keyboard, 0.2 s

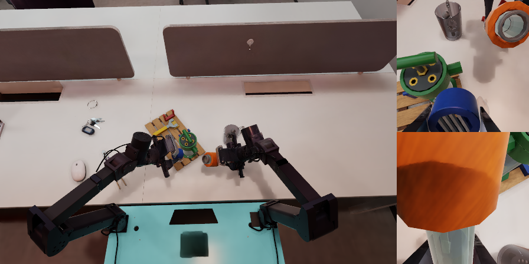R 100 857 337, -60 80 10, -14 -22 97, 35. L -95 801 338, 71 61 34, 36 9 -93, 46. Camera 968, -1 88 48, 100 1 0

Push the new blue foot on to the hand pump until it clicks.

R> x35 L> d21 r11 s13 i2 e4 l4 x45
